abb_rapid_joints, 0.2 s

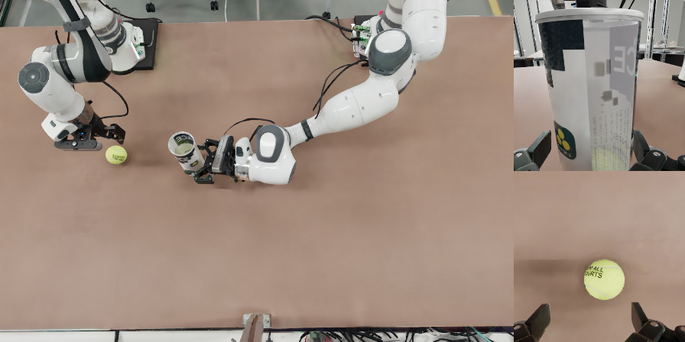R joints 1 -4 6 -149 1 146 8, 430 -470 126, -2 -1 -100, 0 -100 1, 85. L joints -10 92 -69 -67 -24 153 116, 481 -208 94, -21 -96 -19, -98 21 0, 85. Camera 864 34 1031, -34 -2 -94, 1 100 -2
T_ROB_R: MoveAbsJ [1.3,-3.6,5.5,-149.3,0.6,145.6,7.8], vmax, fine, tool0;
T_ROB_R: g_MoveTo 85.2;
T_ROB_L: MoveAbsJ [-10.1,91.8,-69.2,-67.3,-23.7,153.2,116.0], vmax, fine, tool0;
T_ROB_L: g_MoveTo 85.1;

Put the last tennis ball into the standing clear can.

T_ROB_R: MoveAbsJ [0.7,-1.8,4.8,-150.3,0.9,149.5,5.4], vmax, fine, tool0;
T_ROB_R: g_MoveTo 85.4;
T_ROB_L: g_MoveTo 85.4;
